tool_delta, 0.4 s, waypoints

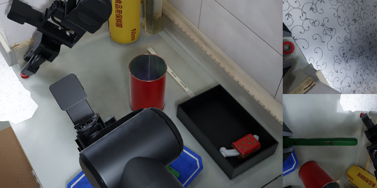R -78 673 479, -10 71 69, 86 -30 42, 18. L -302 790 782, -64 77 -2, -3 0 100, 40. Camera 829, 0 76 65, 100 0 0

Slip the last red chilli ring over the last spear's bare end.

R500500500500500500482 L503498528501501500460
